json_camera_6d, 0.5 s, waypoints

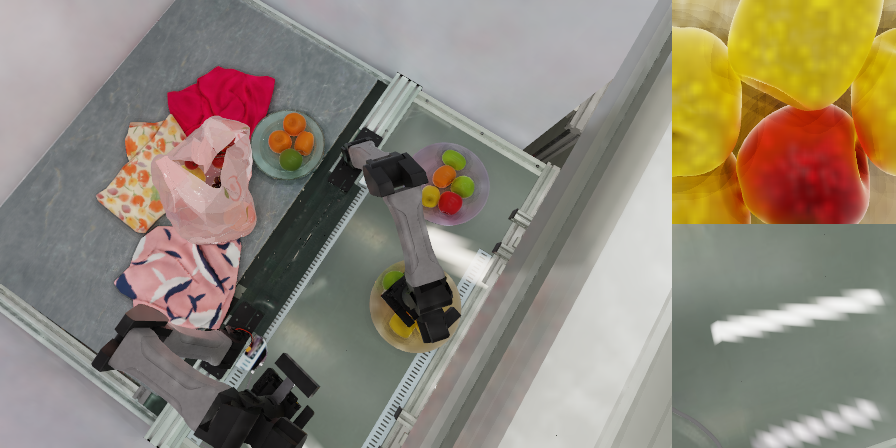R -135 417 786, 19 37 91, 74 56 -38, 74. L 154 152 980, 1 19 98, -75 65 -12, 60. Camera 1053, 0 -19 -98
{"right": {"position": [-0.135, 0.417, 0.786], "rotation": [0.648, -0.744, 0.163, 0.737, 0.560, -0.378], "gripper": 0.074}, "left": {"position": [0.154, 0.152, 0.980], "rotation": [0.662, 0.735, -0.146, -0.750, 0.651, -0.119], "gripper": 0.060}}

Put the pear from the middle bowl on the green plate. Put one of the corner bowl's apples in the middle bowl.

{"right": {"position": [-0.142, 0.415, 0.787], "rotation": [0.642, -0.749, 0.166, 0.745, 0.556, -0.369], "gripper": 0.074}, "left": {"position": [0.154, 0.152, 0.978], "rotation": [0.662, 0.735, -0.150, -0.750, 0.649, -0.129], "gripper": 0.053}}
